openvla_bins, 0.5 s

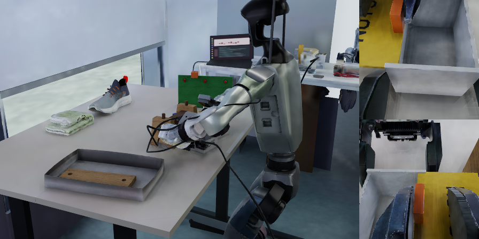R 58 38 1387, -55 60 -58, -80 -19 57, 24. L 60 85 1353, 53 25 81, 80 19 -57, 56. Camera 549, 0 -94 -33

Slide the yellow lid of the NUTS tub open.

137 127 120 128 128 128 71 128 128 128 128 128 128 233
